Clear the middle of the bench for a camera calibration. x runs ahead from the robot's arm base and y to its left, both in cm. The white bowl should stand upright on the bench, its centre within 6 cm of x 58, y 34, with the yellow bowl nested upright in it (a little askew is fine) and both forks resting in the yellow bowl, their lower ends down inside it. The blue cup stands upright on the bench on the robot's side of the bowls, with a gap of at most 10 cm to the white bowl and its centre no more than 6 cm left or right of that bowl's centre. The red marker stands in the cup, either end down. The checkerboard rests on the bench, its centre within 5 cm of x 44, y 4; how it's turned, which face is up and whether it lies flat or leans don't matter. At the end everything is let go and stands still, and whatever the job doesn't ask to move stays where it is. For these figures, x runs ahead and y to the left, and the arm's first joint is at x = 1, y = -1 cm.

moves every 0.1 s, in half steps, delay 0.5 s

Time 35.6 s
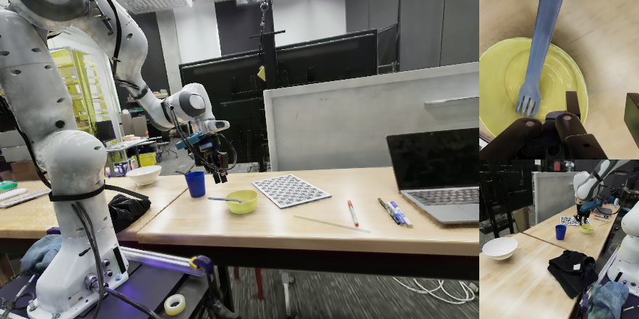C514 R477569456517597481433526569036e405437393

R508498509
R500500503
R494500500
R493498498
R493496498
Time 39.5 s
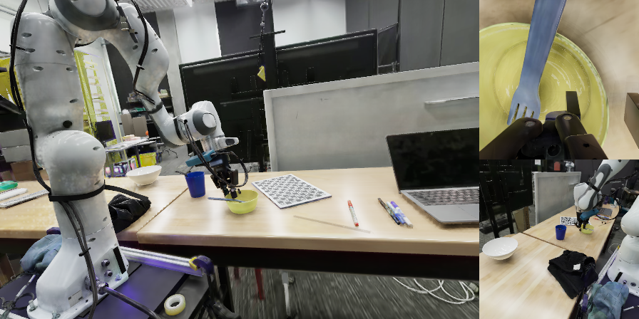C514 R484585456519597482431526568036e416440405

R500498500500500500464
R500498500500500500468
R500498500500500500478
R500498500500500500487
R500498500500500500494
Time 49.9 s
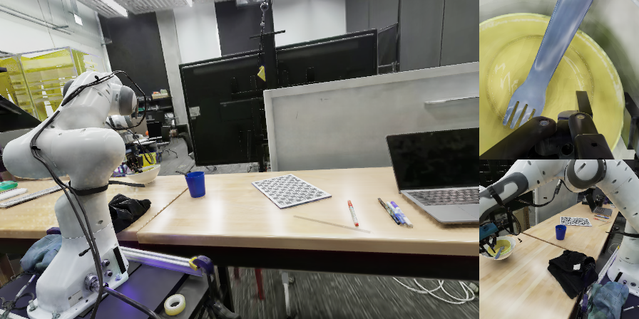C514 R356581561524596488416526547023e385483462

R496494495
R499496496
R500498494
R502498496
R502500496
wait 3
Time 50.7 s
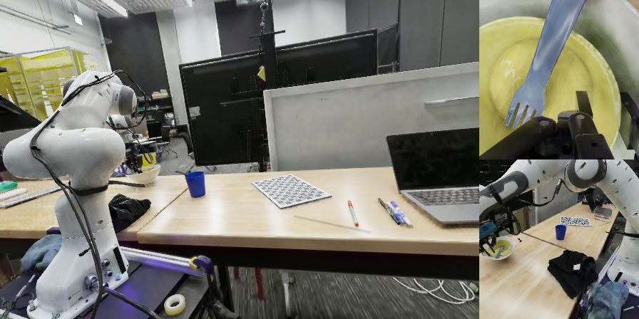C514 R355580561523597488416526548023e385483461

hold
R496478501
R493456504
R490426506
R491402508500502500500
R513404494503508500500
R533416480504516502500
R573440447505526503509
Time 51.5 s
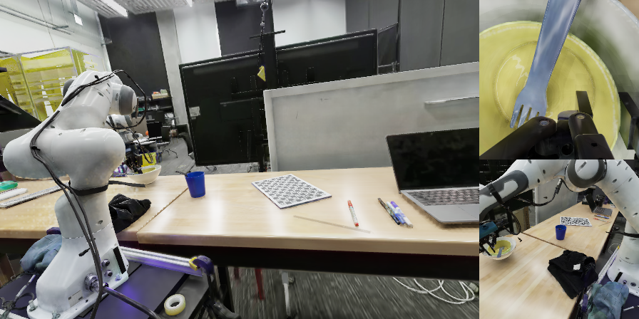C514 R355579560522597487416526547023e386481461

R610462416505538503509
R637474392510546505512
R651478378512550505505
R655478364514552504510
R654478357513554502506
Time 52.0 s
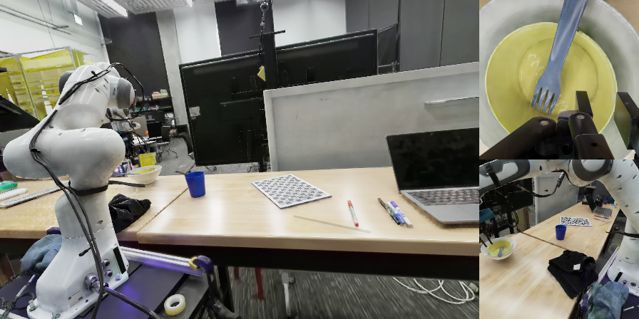C514 R356563558519597486417524551025e388473456

R649478358515554503511
R646476363517554501506
R643474369518554500510
R641470373520552499505
R638468378521552500511
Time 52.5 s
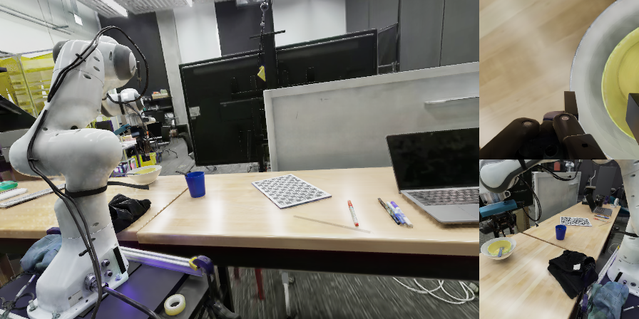C514 R382559540509598484434518573044e399454439

R636468382521552500506
R628468392520548499510
R621468401520546499505
R601470421519538497507
R585472437519532497500
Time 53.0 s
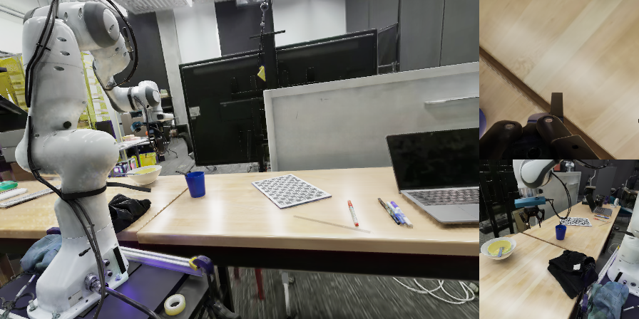C514 R407557517503599487457513589056e402441416

R563476459516524497500
R547478475513518497500
R529482494510510496500
R518484508510506496500
R512486516507504496500
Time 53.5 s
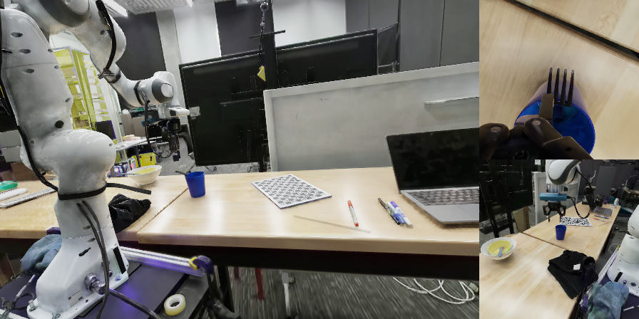C514 R430553496499600493485506599068e400437396

R511486519507502496500
R511486522507502496500
R511484522507502496500
R510486518506502498500
R508488512
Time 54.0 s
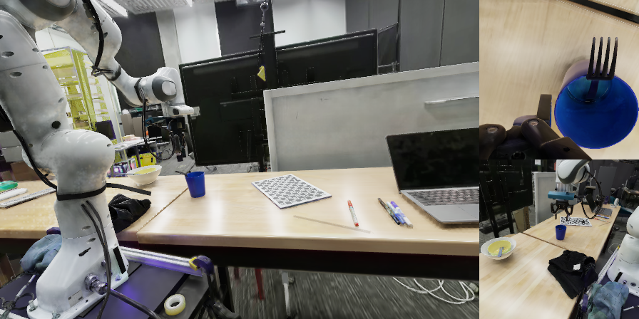C514 R436552489499600497494503600069e397436389

R505492509
R502496506
R500498506
hold
hold
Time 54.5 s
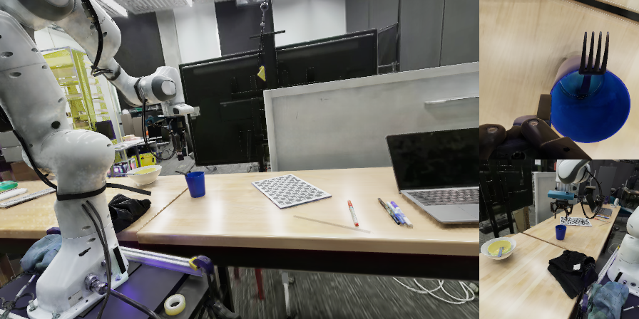C514 R438551491500600500494500600069e397436388

hold
hold
hold
hold
hold
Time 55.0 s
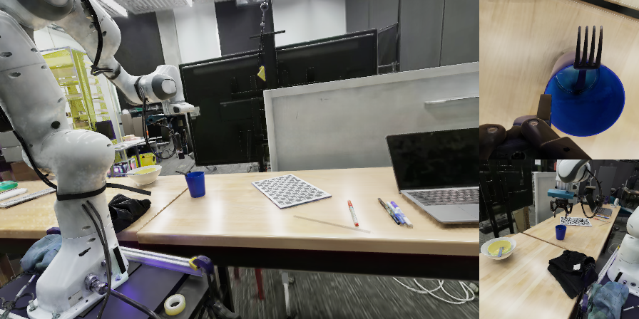C514 R438550491500600501495499600069e397436388

hold
hold
hold
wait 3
R482522494500498500480
R465544490500496500480
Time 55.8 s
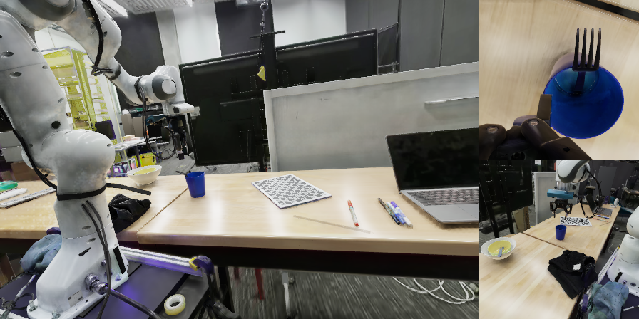C514 R438550492500600500495500600069e397436389

R458554488500496500484
R467562489502496499492
R478560493
R489556496
R493548498
R494540500
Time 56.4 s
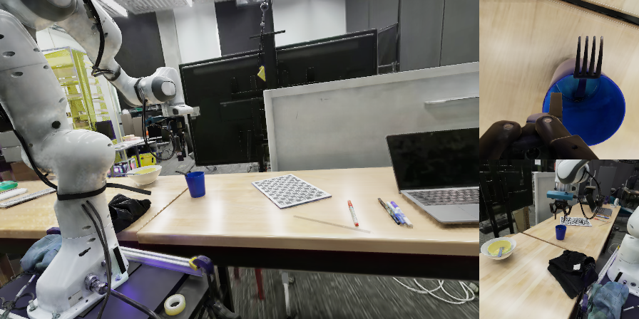C514 R436553491499600499494501600053e398436390

R494534500
R494528500
R494526500
R493526498
R493526498
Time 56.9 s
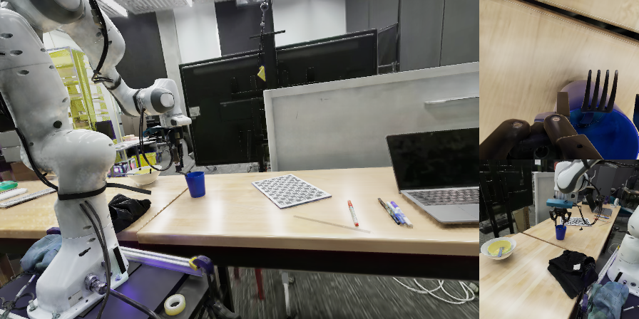C514 R432563490499600498492502600048e399436393

R495520497
R496514498
R496508498
R497504500
R497504500
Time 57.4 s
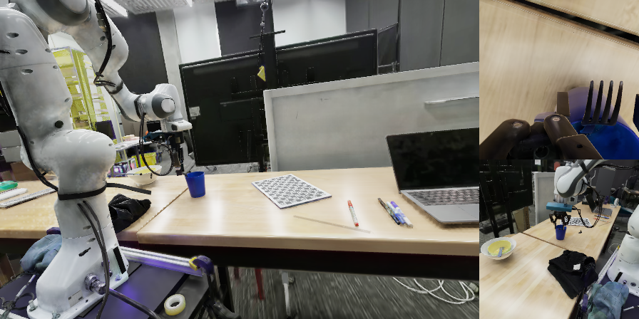C514 R432566490499600498492502600048e400437396

R496504498
R497504497
R500502494
R503498495
R506496495
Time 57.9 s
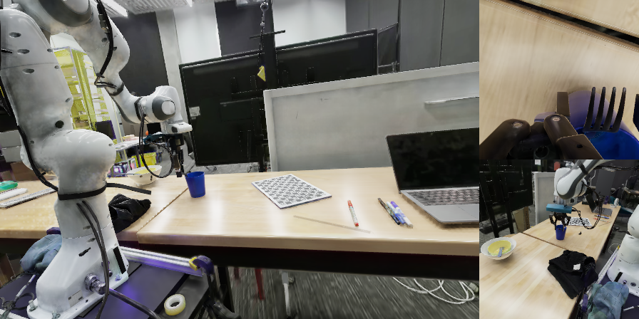C514 R432568490499600498492502600048e401437397

R505494496
R503494497
R502496499
hold
hold
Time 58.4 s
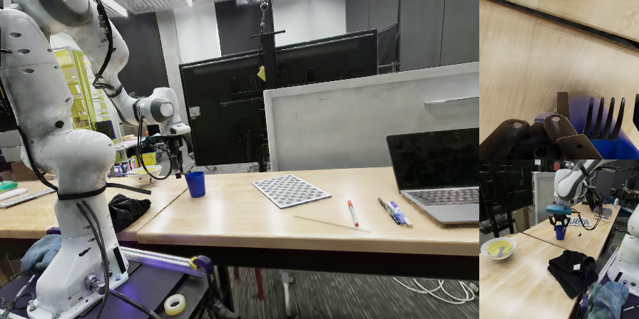C514 R431569490500600500492500600048e400437397

hold
hold
R502502499500500500460
R502502499500500500460
R502500499500500500460
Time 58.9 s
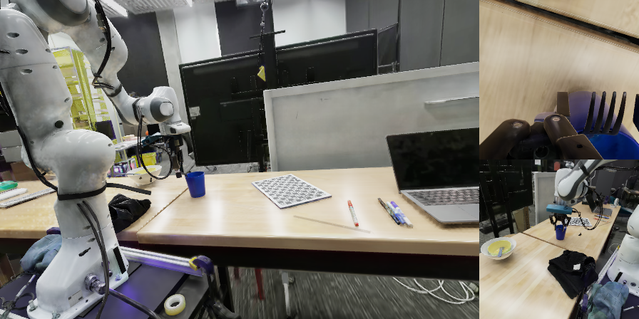C514 R431568490500600500493500600048e400437396

R500500500500498500466
R500500500500498500475
R500500500500500500478
R500500500500500500478
R500500500500500500478
hold
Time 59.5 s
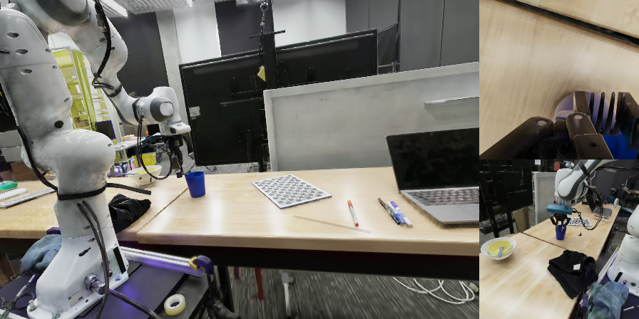C514 R431569490500600500493500600023e400437396

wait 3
R494462500
R487424500
R480390499
R473366499
R469360498
R465360499
R467402499
R471442504500502506490
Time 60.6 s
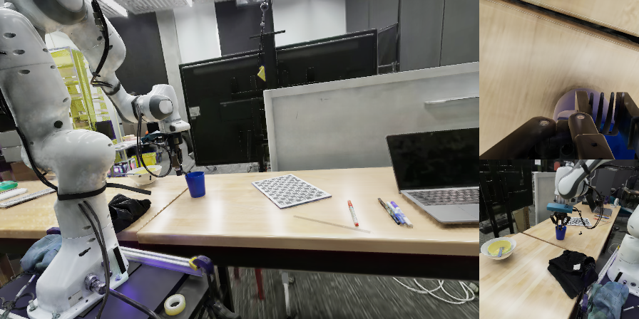C514 R431563490501600500492500600023e398436392

R476478505498502507490
R478496506497504508490
R478500508497504508490
R479500510497504508490
R484500512498502507490
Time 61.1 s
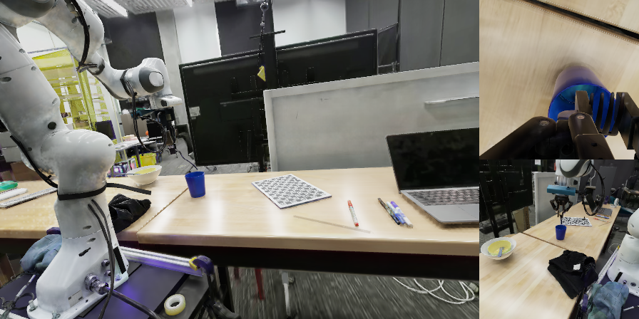C514 R429541489503600502491499600023e392437380

R488500510
R494500508
R498500504
hold
hold
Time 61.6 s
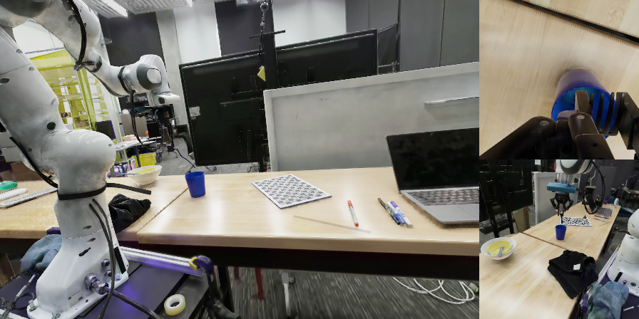C514 R427540489502600500492500600023e392437379

hold
hold
R493490504502498499490
R484480509500494497490
R453484528502482493490
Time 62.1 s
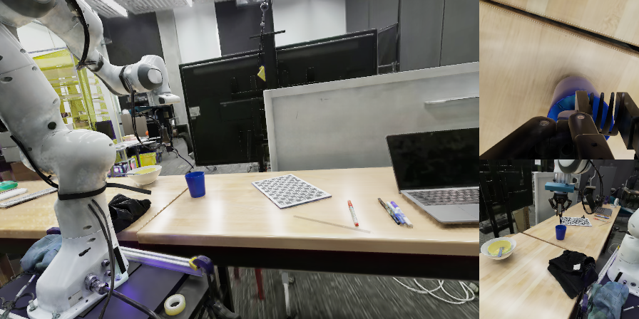C514 R426540490500600500492500600023e392437380

R426492543502472487490
R395506562504460480490
R378520576506454476490
R374530590508450472490
R374536596511448472490
R373536601512448474490
R373536604513446475490
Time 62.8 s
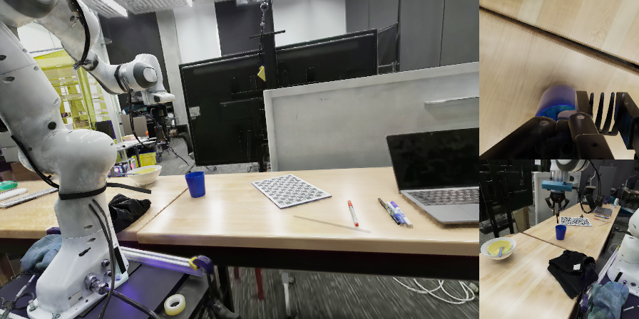C514 R416538495502600501481500598023e392437382

R372536605514446477490
R369536605516446478490
R373536601516450481490
R380534596517452486490
R399540585514460488490
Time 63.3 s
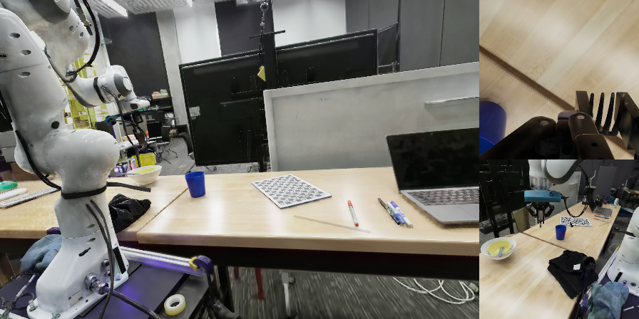C514 R389543509516598509451500587023e392437391

R417544575512466492490
R442556558509474495490
R460562548507480496490
R476568537506486498490
R485570529507490499490
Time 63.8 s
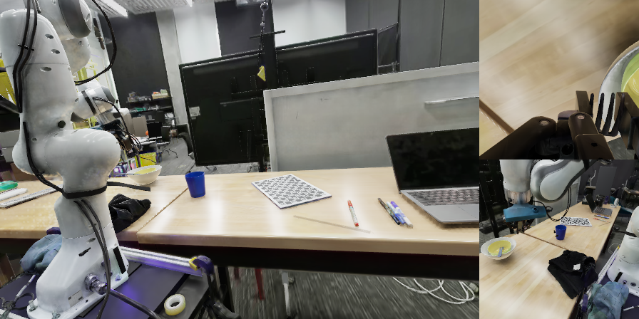C514 R366548524523595523427500569023e393439407

R491572523506492500490
R494572521506492500490
R494562518504494502490
R493550517504494502490
R492530515506494500490
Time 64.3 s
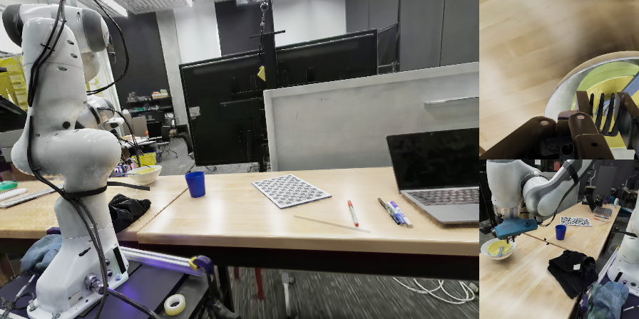C514 R360559531523593528421501562023e394443420

R492516512506494500490
R495508510504494499490
R498504507504494499490
R498504507504494499490
R498504507504494499490
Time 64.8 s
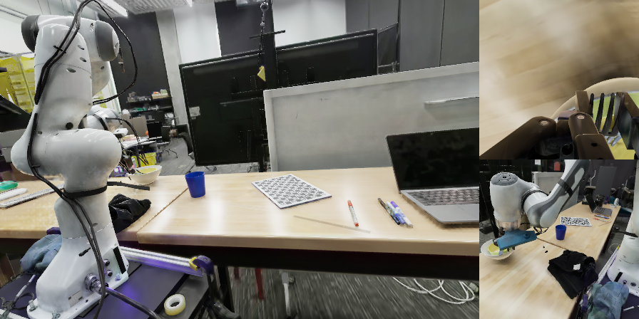C514 R360570533523593528421501561023e396446427

R498504504503494500490
R497502503
hold
hold
hold
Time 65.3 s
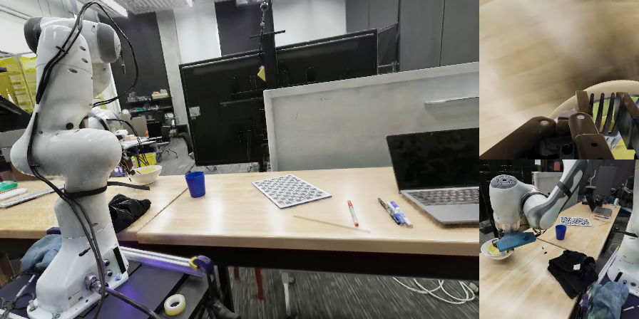C514 R360571534523593529420501561023e396447429

R500498497
R502498496
R502498496
R502500496
R502500496500500500522
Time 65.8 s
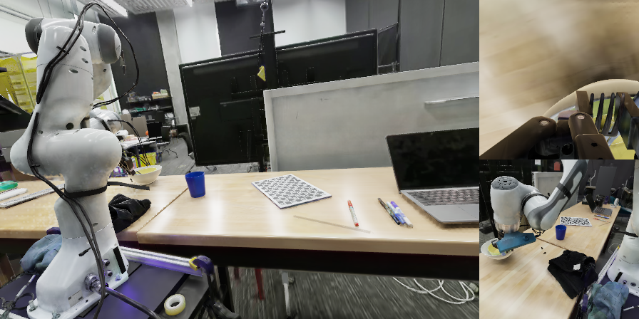C514 R359571534522593530420500559023e396447429

R502498496500500500522
R502498496500500500522
R503498497500500500513
R502496499500500500505
R502496499
R502496499
R502496499
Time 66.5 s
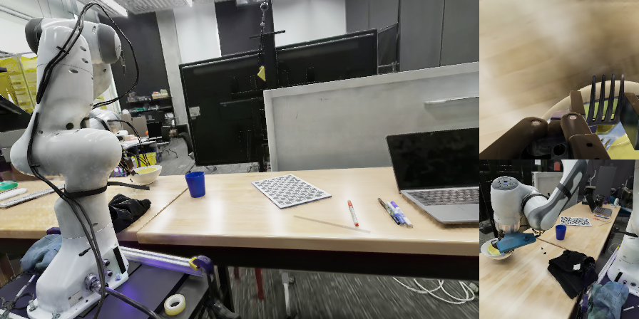C514 R359571534522593530419500559035e396447429

hold
hold
hold
hold
hold
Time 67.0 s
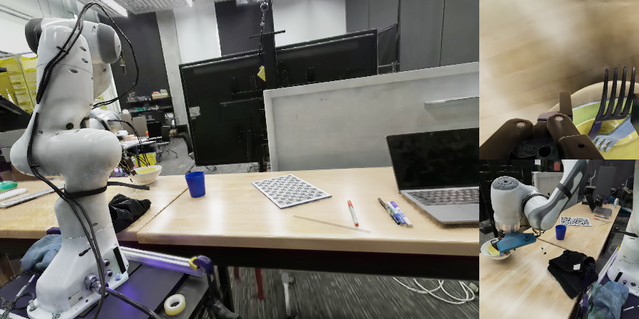C514 R359571534522593530419500559045e396447429

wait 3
R500480500
R500458500
R509436495
R519424491
R550434472494502500500
R577450455487502500500
R615470435483502502500
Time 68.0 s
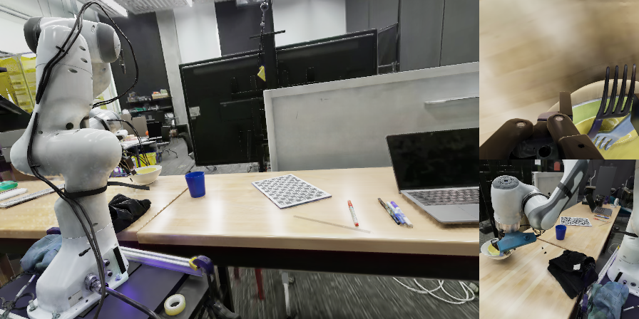C514 R359570534521593530419499559045e396446427

R640484421479502503500
R657490412477500504494
R661492408477500504494
R660490410478500506494
R656490408477500507500
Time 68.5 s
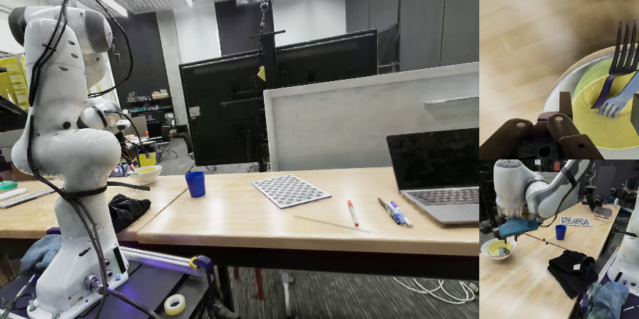C514 R366559533519594528419498559045e395442418

R651488409477500507500
R650488410474500507500
R638490418477500507500
R626492426477500507500
R604494437480498507495
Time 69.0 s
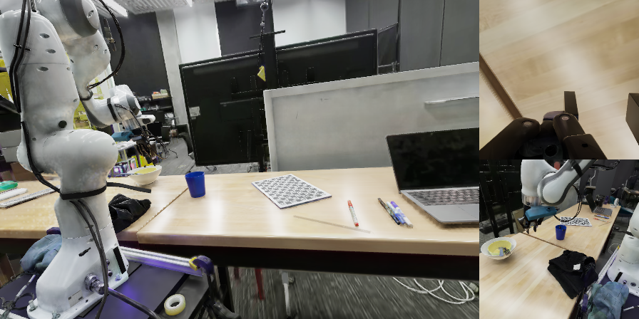C514 R396558519515598515420503560038e397438405

R586496447482498507495
R560496462485498505500
R542494475488500505500
R521494487490500504500
R507492496491500502500
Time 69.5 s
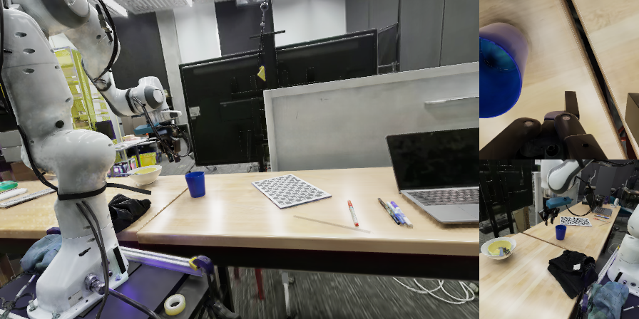C514 R426556504511599502420507560037e398437398

R501494502494500502500
R500494503
R500494503
R500494503
R501496504
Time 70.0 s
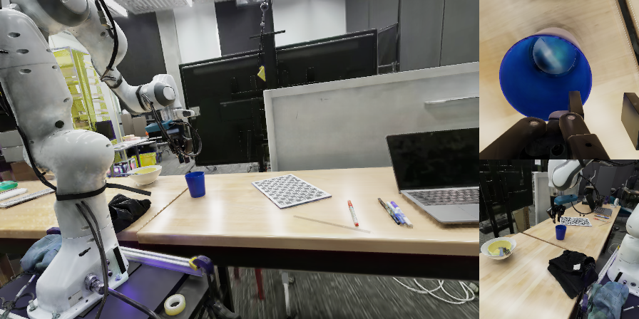C514 R437556497508600497420509559033e400437397

R501498504
R501502504
R500506503
R498506504
R498506504
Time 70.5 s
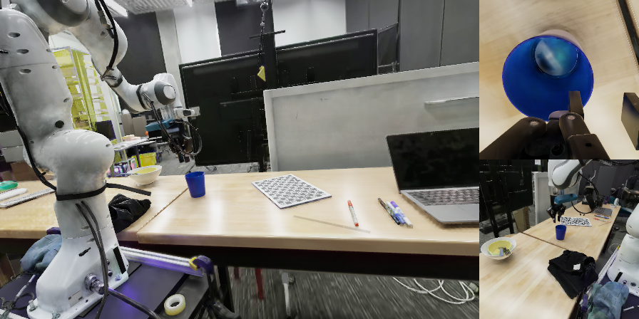C514 R437555497508600496420509559033e400437397

R500502503
R498500501
hold
hold
hold
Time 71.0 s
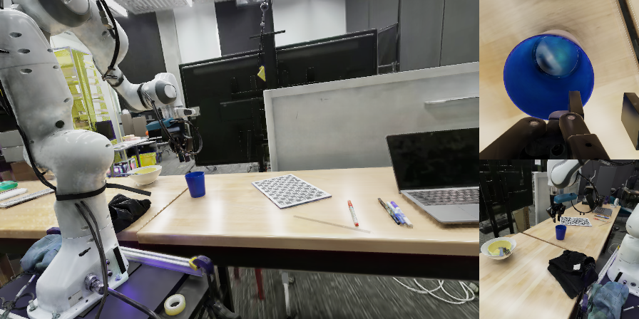C514 R437555497507600494420509559033e400437398

R503528497
R505552496
R507570496
R507562496
R507556496
R509548498
R509542498503498495500
R510538496502498493500
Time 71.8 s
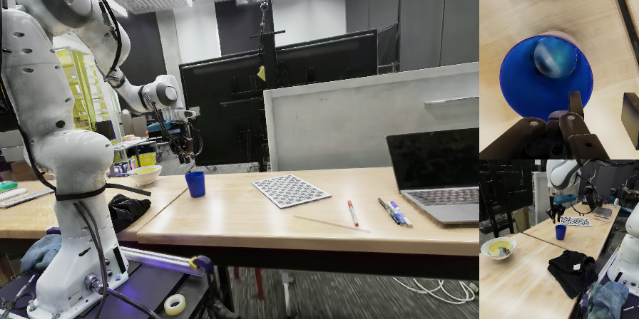C514 R437559497506600494420509559033e401437400

R509534495502498493500
R510530494502500493500
R510528494502500493500
R512528495502500493500
R512528495502500493500
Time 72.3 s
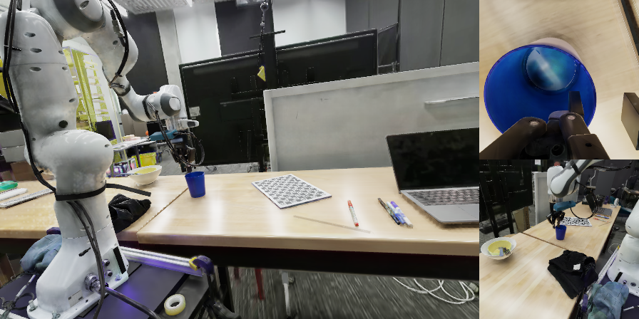C514 R437567497505600494420508559033e404438405

R509522495502500493500
R509516495502500493500
R509510495502500493500
R509508495502500493500
R509506495503500492500
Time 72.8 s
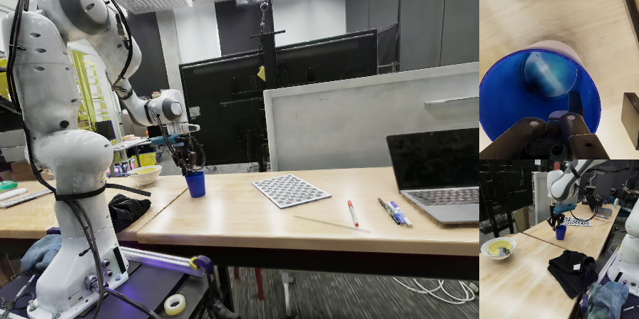C514 R437572497504600493419507559033e405439407

R509506495503500492500
R506506495502500493500
R503504495
R502500496
hold
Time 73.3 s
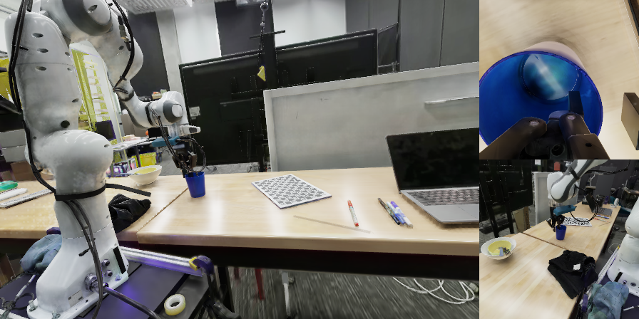C514 R438573497505600494419508559033e406439408

hold
R500496500
R499496498
R497496500
R497496500
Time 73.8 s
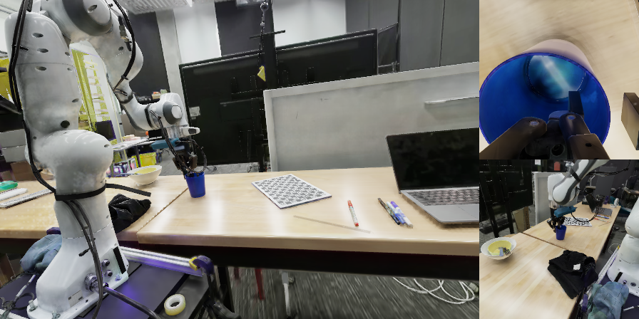C514 R438574497508600494420510559033e406439408

R497498500
hold
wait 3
R499500498498502501468
R499500498498500501468
R499500498498500501471
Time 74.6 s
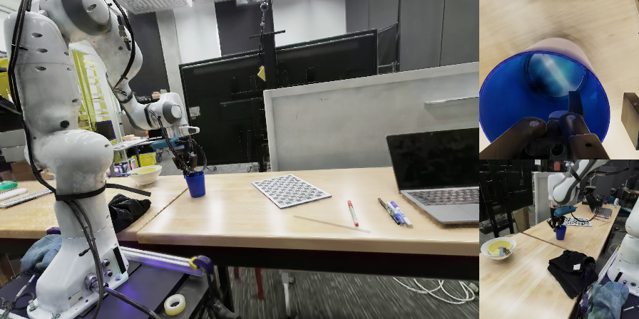C514 R438574497508600495420510559033e406439408

R499500498498500501481
R499500498498500501491
hold
hold
hold
hold
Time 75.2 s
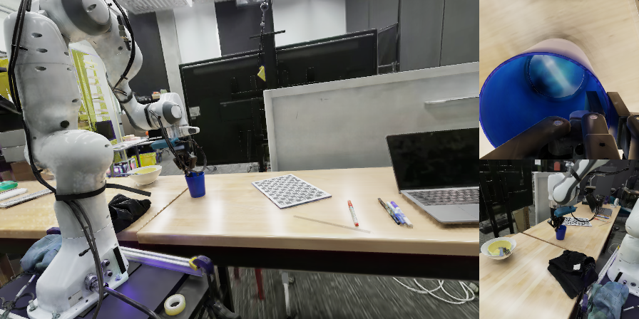C514 R439574497508600495420510559007e406439408

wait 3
R500468503
R500436503
R500404506
R499384508
R498408507
R498442504
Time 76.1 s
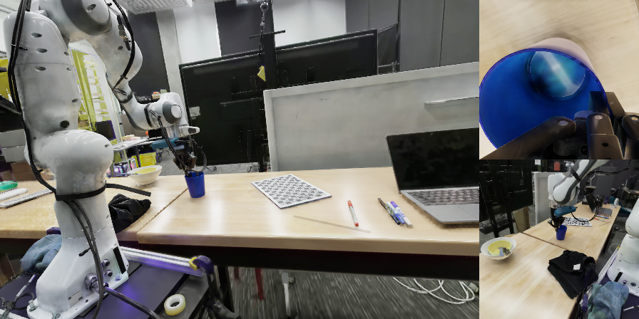C514 R438574496508599493420510559005e405439407

R498474504
R498494504
R500500506
R500500506
R500500506
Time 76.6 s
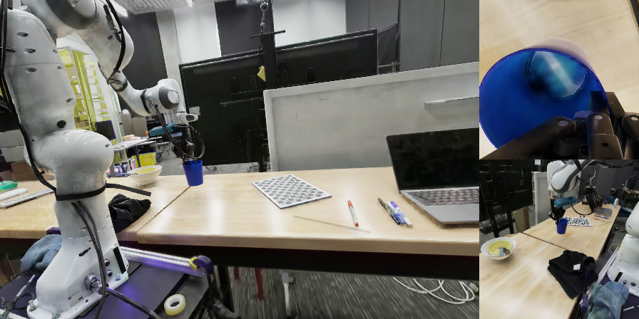C514 R439560496508599493420511560005e402437401

R502500506
R502500506
R504500505
R502500506
R502498506
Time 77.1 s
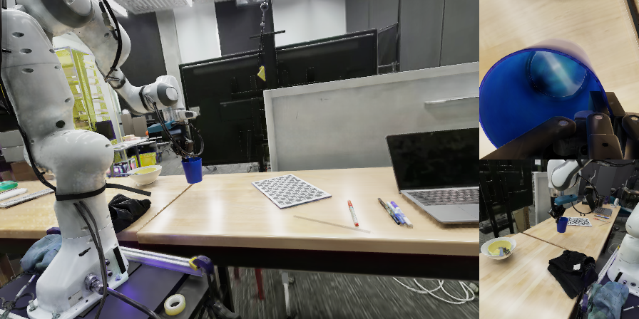C514 R438558496508599493420510559005e401437399

R501500504
R503500503
hold
hold
hold
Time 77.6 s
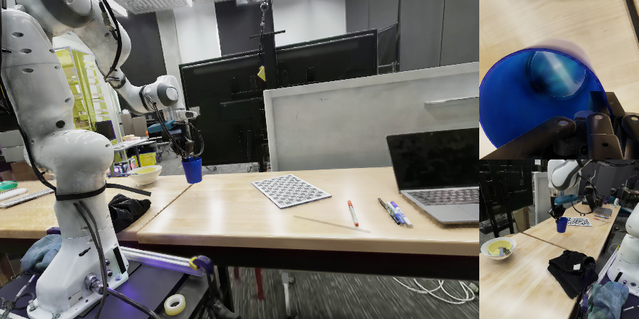C514 R438558496507600494420510559005e401437399

hold
R479496503500496500496
R458494507500490500496
R413486512500480500496
R374478516500472500496
R341468518500466497496
R326462513500462497496
R322460505497460497496
R325460503497460497496
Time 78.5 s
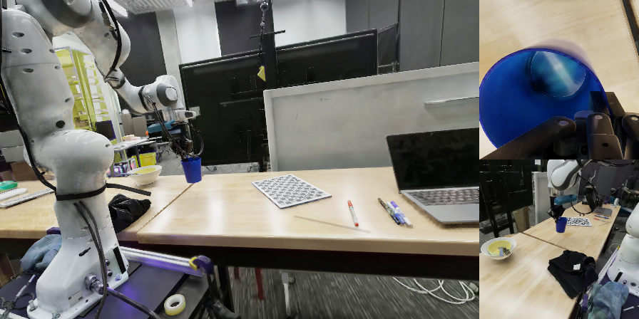C514 R435558498507600494417509556005e400437399

R330462505496462498496
R331462509496462498496
R333462512496462498496
R330464515496460498496
R331470519494462500496
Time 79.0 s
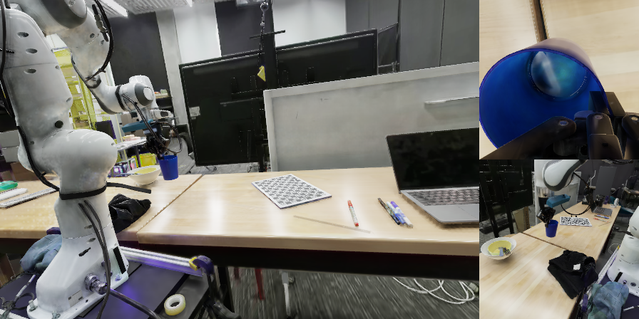C514 R406553504508600498407508536005e396437397

R333476520493462498496
R350486522493466498496
R366494523495468497496
R402516521495474494496
R426534519496480493496
